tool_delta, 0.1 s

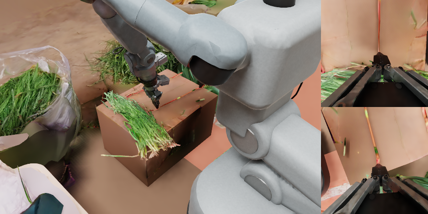R 186 765 1040, -31 94 -11, -47 -5 88, 1. L -16 763 886, 18 98 13, 62 0 -79, 1. Camera 1048, 0 65 76, 100 0 0

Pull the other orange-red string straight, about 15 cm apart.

R497502500498499503499 L498498501501499499499
